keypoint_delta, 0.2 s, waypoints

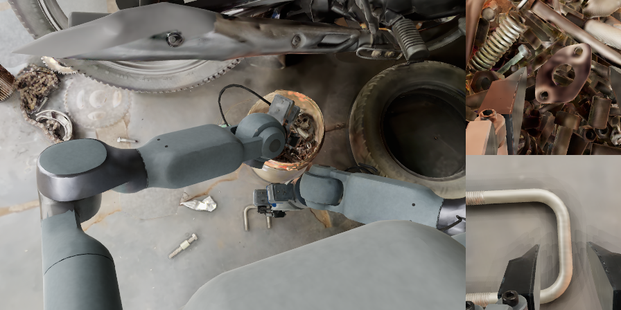R 76 1163 182, -41 91 0, -7 -4 100, 28. L 145 1021 353, 31 89 34, 87 -12 -48, 48. Camera 1190, 0 96 28, 100 0 0

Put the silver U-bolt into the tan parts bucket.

R497508503502500491501501500 L500498500504500498496501502
